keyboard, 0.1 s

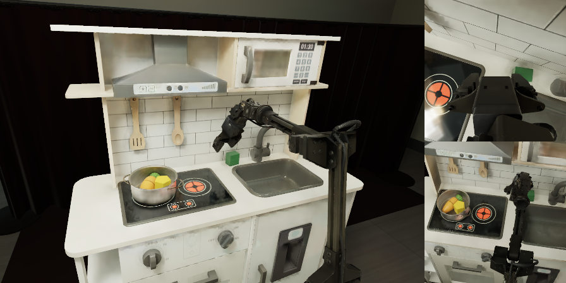R 49 314 721, -32 85 41, 76 -2 65, 50. Camera 403, 2 39 92, 100 -4 0

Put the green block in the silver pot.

> d3 f3 w4 e1
